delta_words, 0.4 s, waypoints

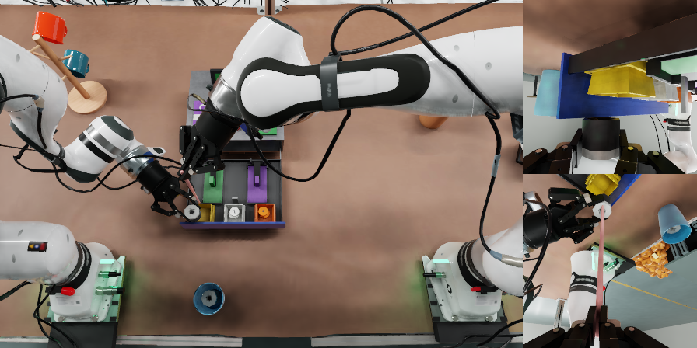R -168 676 260, -57 67 -48, 64 -1 -77, 7. L -200 920 237, 73 27 -63, 65 3 76, 40. Camera 1033, -1 93 36, 100 1 0

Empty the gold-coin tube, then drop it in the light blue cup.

R left 10 down 30 away 2 tipaway 0 close 7 L right 14 down 18 away 17 tipaway 2 ccw 2 tipright 1 close 40
